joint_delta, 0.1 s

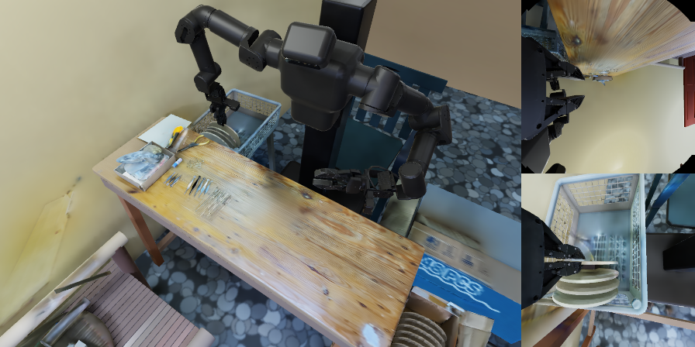R joints 12 -105 80 -114 2 9 4, -56 -529 200, -18 -3 -98, 98 10 -19, 7. L joints 49 29 29 -125 105 66 -27, 205 144 448, 46 -89 1, -1 0 100, 40. Camera 950 409 1343, -54 -37 -75, -56 83 0

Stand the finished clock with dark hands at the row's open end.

R499497499498499499501515
